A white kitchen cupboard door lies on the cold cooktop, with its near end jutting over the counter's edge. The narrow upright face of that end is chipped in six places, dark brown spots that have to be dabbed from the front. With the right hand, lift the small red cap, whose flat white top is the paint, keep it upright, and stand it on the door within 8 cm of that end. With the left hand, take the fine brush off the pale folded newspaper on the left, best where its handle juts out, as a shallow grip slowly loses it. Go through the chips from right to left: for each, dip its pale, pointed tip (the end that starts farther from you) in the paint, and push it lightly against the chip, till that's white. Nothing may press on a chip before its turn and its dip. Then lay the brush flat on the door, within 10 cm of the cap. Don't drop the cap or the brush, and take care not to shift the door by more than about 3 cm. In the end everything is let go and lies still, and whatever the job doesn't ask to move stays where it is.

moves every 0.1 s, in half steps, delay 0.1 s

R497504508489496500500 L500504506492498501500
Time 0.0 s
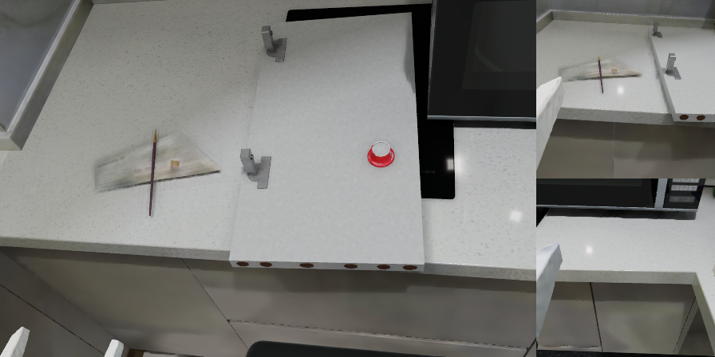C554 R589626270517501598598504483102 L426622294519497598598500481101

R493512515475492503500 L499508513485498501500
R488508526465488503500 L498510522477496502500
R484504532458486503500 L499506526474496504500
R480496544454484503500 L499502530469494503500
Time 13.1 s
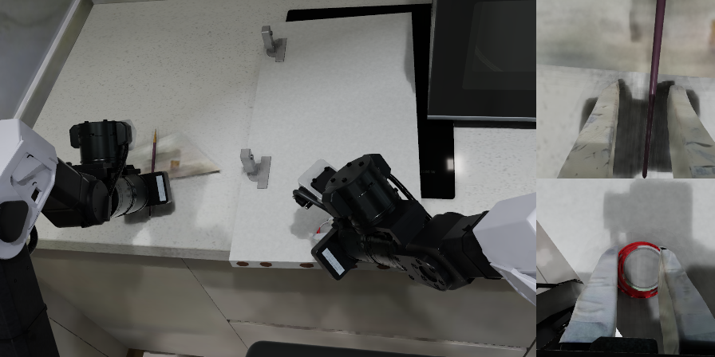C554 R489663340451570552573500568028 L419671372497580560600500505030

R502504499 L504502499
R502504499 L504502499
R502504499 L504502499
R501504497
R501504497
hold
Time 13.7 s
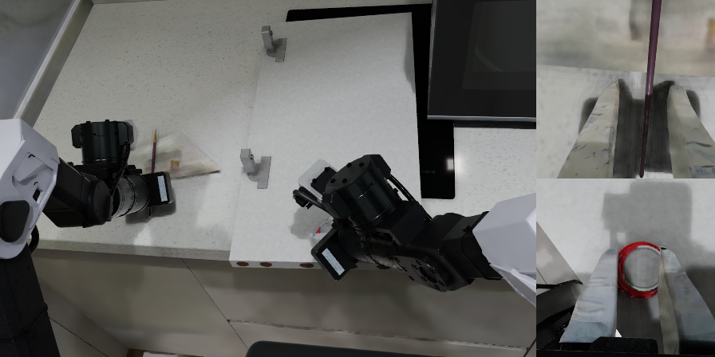C554 R489663340451569553573500568028 L419672372497580560600500505030

hold
R500502500500500500533 L499502498499498498488
R500502500500500500533 L499504498499498498488
R500500500500500500523 L500504500500500500475
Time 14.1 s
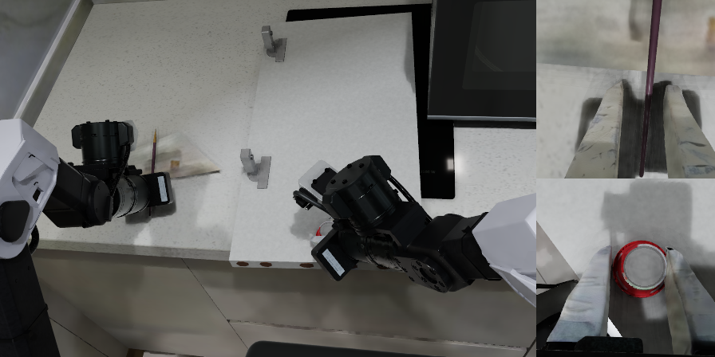C554 R489663340451570553573500568046 L419672372497580559600500505022

R498498501500500500505 L500502500500500500481
R498496501 L500500500500500500493
R499496503
hold
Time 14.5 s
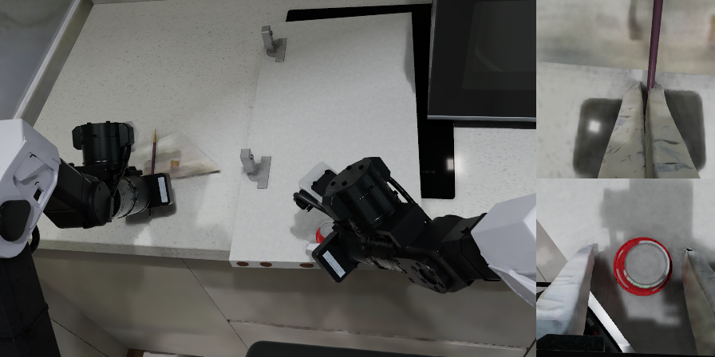C554 R489664339451570552573500568059 L419672372497581559600500505004

hold
R508470493
R515444484
R514430486
R517436483514488503540 L502484499
R524454478522478500540 L502466499
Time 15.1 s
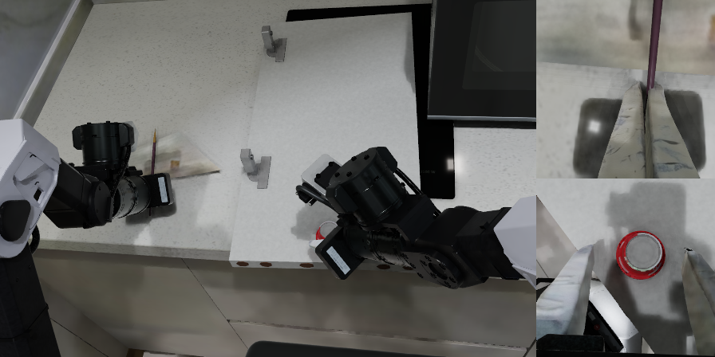C554 R491656337451570552572498569066 L419672372497581559600500505004

R530474472523474500528 L506440498504502500497
R531480475526472501509 L507420502509502501497
R531486475528472500500 L514412497511502500497
R531488475526472501500 L519414493509502501497
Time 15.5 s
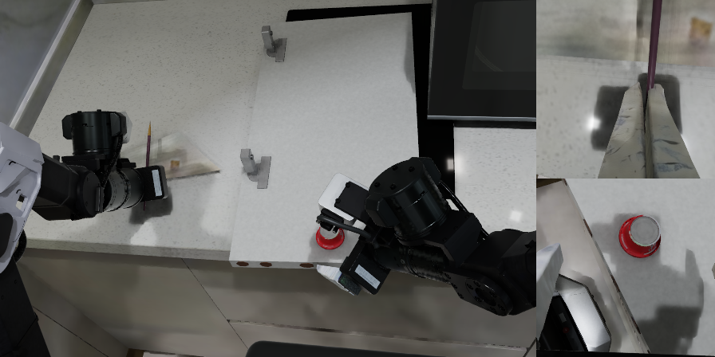C554 R496653332442562553557484581100 L420663370497581559600500505004

R521492483515482501500 L513444495506502500497
R522492485517484500500 L523450487506502500497
R523490481523476500500 L532452473506502500497
R521496483515484501500 L529458480506504500497
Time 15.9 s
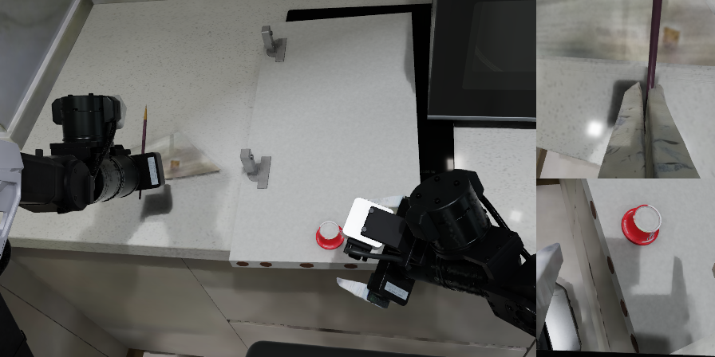C554 R500651328434555552543471586101 L424652367498578562600500504004

R523496487515484501500 L535470474504506499497
R523494481523474500500 L544480459502506499497
R520498486515484499500 L537482469503506501497
R523500487515484499500 L539486468504506500497
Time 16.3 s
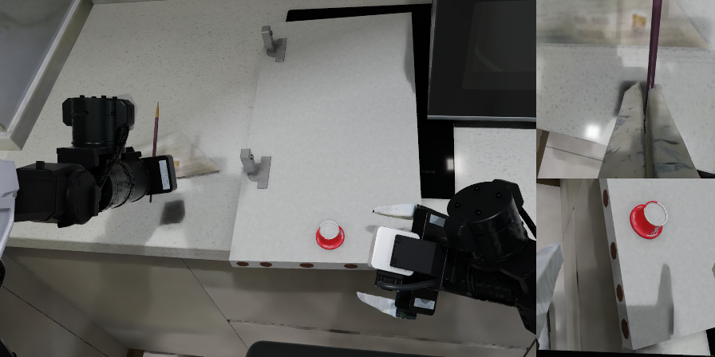C554 R503651324427549548530460586101 L431647362500577564600500500004

R523494483523476500500 L546494459504504499497
R521498488515484501500 L538496466502506499497
R523502487515484501500 L539492468503506501497
R523500483523476500500 L545494461504506500497
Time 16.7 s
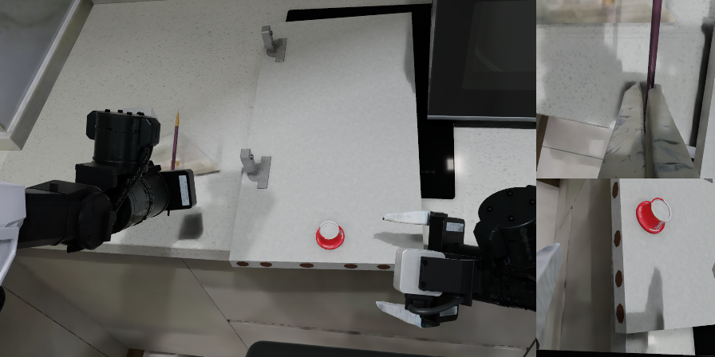C554 R507650321421543544518449584101 L438647355502576564600500497004

R524504489515484499500 L542494469504508499497
R524508489514484497500 L541496467504506499497
R526504484523476498500 L547496461504504499497
R522506490515484499500 L541496467502508499497
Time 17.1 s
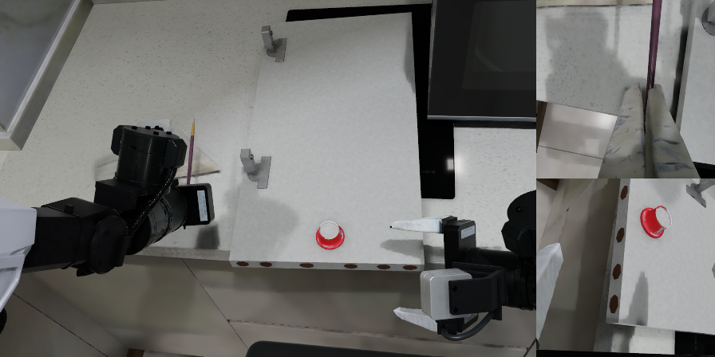C554 R510650318415539537505437577101 L446647348504575566600500495004

R524508491513484499500 L541494467502508499497
R526506484521476498500 L546494459504504499497
R524508491515486499500 L540496465503506501497
R525508493515484499500 L542496465503508501497
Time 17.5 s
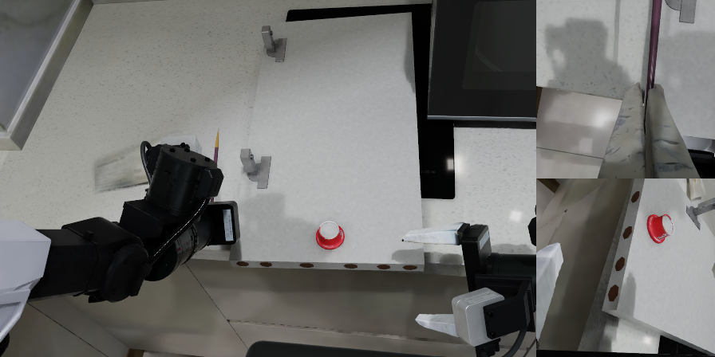C554 R514651315411536529494428569101 L455646342506574567600499491004

R527508486521476498500 L546496459502506499497
R524508491513486499500 L541496467502508499497
R524512491513484499500 L540498465502506499497
R528512483521474498500 L546498459504504499497
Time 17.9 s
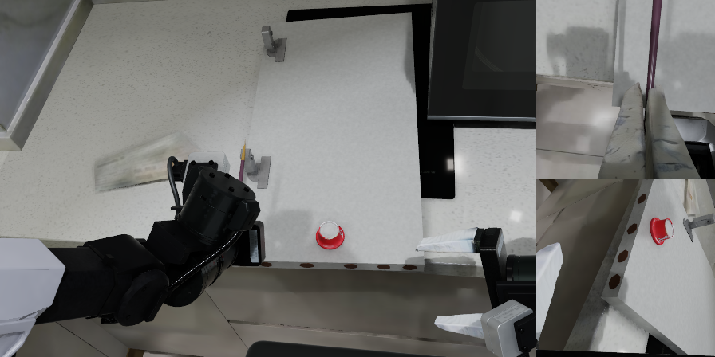C554 R518652312408533521484419557101 L462646335508574567599499488004

R525510493512486498500 L540498465502508499497
R525508497513486499500 L540496465502508499497
R524506491519478499500 L542494465502504499497
R522506496513486499500 L541496467502508499497
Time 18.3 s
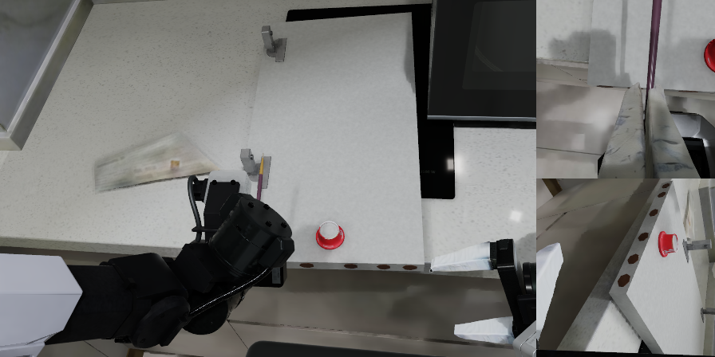C554 R523655309406533511475414543101 L469647328510573567599500486004

R521504498513488499500 L538494475502506499497
R518504497515484501500 L530496478502504499497
R518504497511488500500 L531496480
R515502501509492501500 L525498482
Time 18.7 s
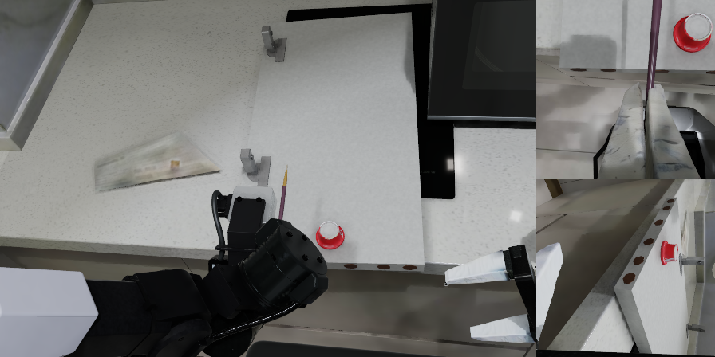C554 R526657307406533504469410532101 L475646323512573568599500483004

R511500500506492500500 L518498487502502499497
R511502500506492500500 L512498493
R513502499509490501500 L504496500
R514504497511490500500 L503496501
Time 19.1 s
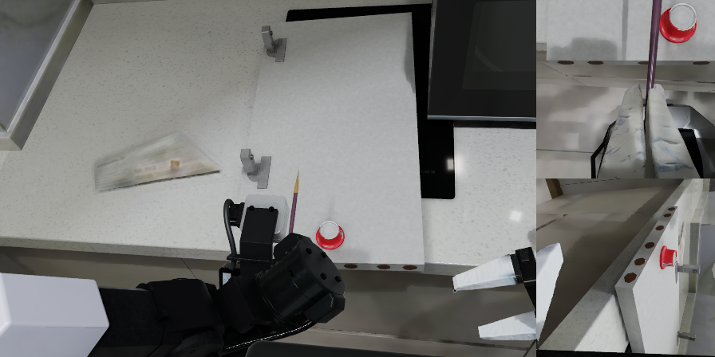C554 R529657306406534499467409524101 L478646320513572568598500481004

R515504499509490501500 L501496502
R515504499509488501500 L503496501
R510502503504494500500 L503496501
R504500505 L501498502
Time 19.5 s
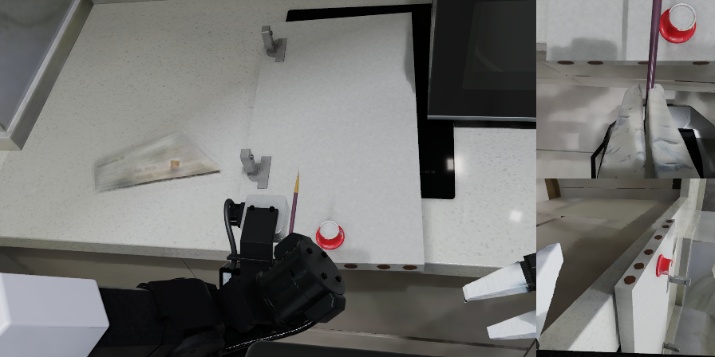C554 R531658305406535494465407514101 L478646321513572568598500482004

hold
hold
L502496495488500502497
L506492487478498504497
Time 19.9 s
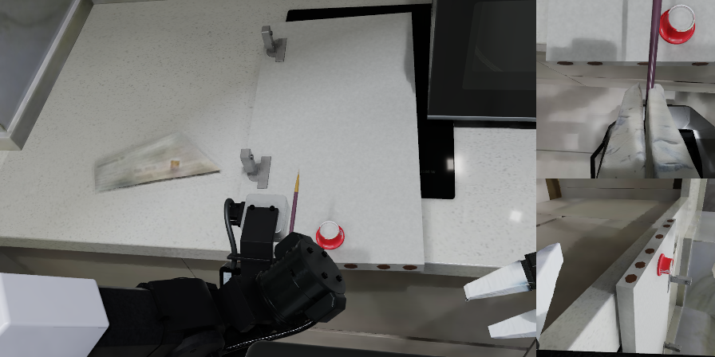C554 R531659305406535494465407514101 L478646320513573567598500481004

L512484487469496503497
L514482486465496505497
L514480491464496505497
L514480492464496505497
